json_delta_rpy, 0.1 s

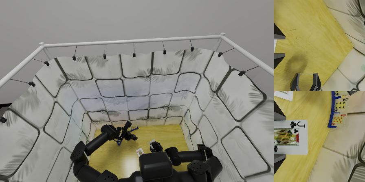R 332 -88 128, 76 17 -63, 37 -91 20, 62. L 405 85 181, 1 -72 -69, -80 -42 43, 26. Camera -64 75 1297, 70 -4 -72, -9 -100 -3

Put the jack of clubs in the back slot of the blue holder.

{"right": {"position": {"x": 0.2, "y": 4.2, "z": 1.6}, "rotation": {"roll": -0.3, "pitch": -0.8, "yaw": 0.9}, "grip": 0.54}, "left": {"position": {"x": -6.0, "y": -5.2, "z": -0.5}, "rotation": {"roll": -1.3, "pitch": 0.5, "yaw": -0.5}, "grip": 0.26}}
